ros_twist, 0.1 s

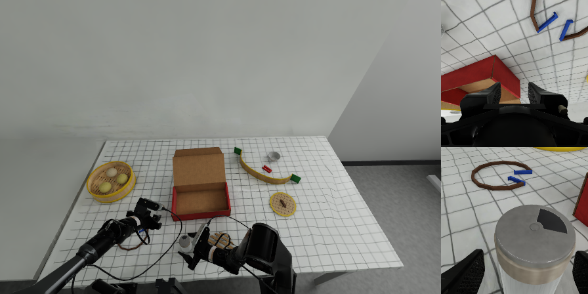R 165 56 47, 40 83 -38, 90 -43 1, 71. L 260 188 120, 56 -24 -80, 39 92 0, 43. Camera -94 -61 910, 68 -4 -73, -4 -100 2

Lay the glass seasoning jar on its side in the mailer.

right_twist: {linear: {x: -0.004, y: -0.004, z: -0.007}, angular: {x: -0.02, y: -0.02, z: 0.07}}
right_gripper: {position: 0.031}
left_twist: {linear: {x: 0.000, y: 0.000, z: 0.000}, angular: {x: 0.00, y: 0.00, z: 0.00}}
left_gripper: {position: 0.044}
